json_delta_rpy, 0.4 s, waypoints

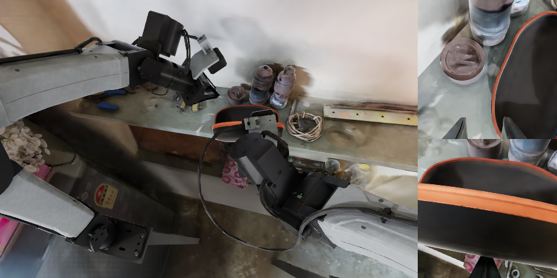R 278 -4 89, 74 28 -61, 36 -93 1, 0. L 393 120 114, 37 -55 -75, -80 -60 4, 23. Camera 54 -3 554, 41 20 -89, 23 -97 -11

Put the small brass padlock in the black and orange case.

{"right": {"position": {"x": -0.1, "y": 0.1, "z": -0.1}}, "left": {"position": {"x": -1.4, "y": 65.5, "z": 11.0}, "rotation": {"roll": 7.5, "pitch": 5.9, "yaw": 14.1}, "grip": 0.23}}
